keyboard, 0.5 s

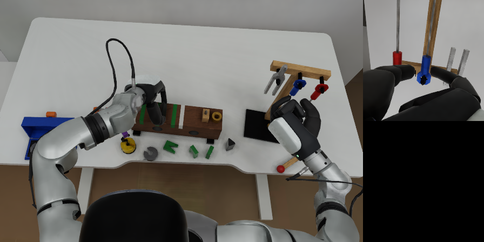R 327 628 386, 31 0 95, -95 12 30, 24, tips -11 92 191, -11 131 193, -17 98 120, -37 101 116, -58 102 120. L -15 761 424, 34 94 -4, 9 1 100, 43, tips -6 73 201, -5 132 205, 5 92 125, 26 97 121, 46 100 126. Camera 868, 5 89 45, 100 -5 0

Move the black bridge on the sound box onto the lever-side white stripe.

R> z3 L> a52 r8 w6 e1 x15
